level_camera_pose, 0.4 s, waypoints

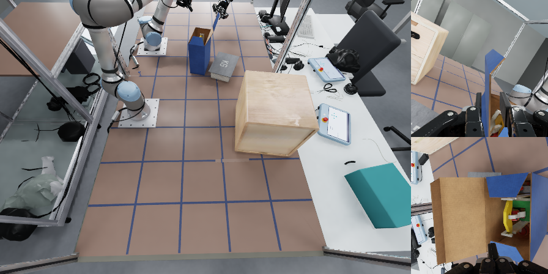R -82 577 1259, 56 82 -13, -80 57 19, 0. L 105 660 1354, -23 -1 -97, -86 -48 20, 25. Camera 993, 2 87 49, 100 -2 0
R479644565556582487420557519000 L526665589477499403414452520025

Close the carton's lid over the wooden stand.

R479644565556582487420557518000 L525665584478500402415452519024
